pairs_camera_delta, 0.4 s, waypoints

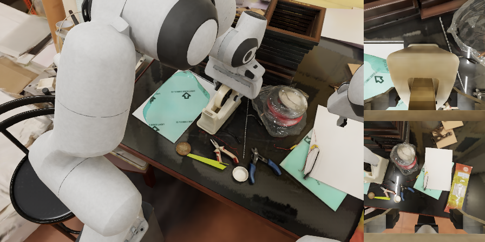R 414 17 598, -1 52 86, 93 32 -18, 78. L 160 -101 934, -17 70 69, 79 52 -33, 68. Camera 833, 0 -53 -85

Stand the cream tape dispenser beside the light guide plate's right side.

L: position x=+1 y=+5 z=+9 rotation rx=+0.2 ry=-0.1 rz=+0.0 grip=-35
